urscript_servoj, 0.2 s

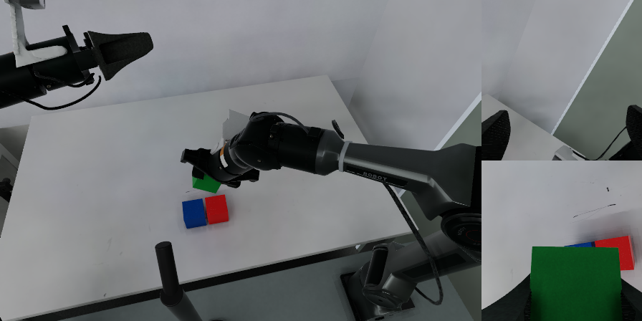R joints 52 84 -64 -7 45 70, 237 -14 191, 39 37 -84, -17 -87 -46, 48. L joints -6 77 -76 -91 68 58, 295 56 453, 32 -95 -4, -83 -29 47, 94. Camera -107 -14 700, 58 -11 -81, -19 -98 -1
servoj([0.9096, 1.4704, -1.1186, -0.1152, 0.7823, 1.2256]) # right
rq_move(126) # right
servoj([-0.0995, 1.3458, -1.3312, -1.5860, 1.1807, 1.0191]) # left
rq_move(1) # left

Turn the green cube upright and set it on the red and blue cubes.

servoj([1.0424, 1.5723, -1.0938, -0.4748, 0.7607, 1.4609]) # right
rq_move(248) # right
rq_move(0) # left
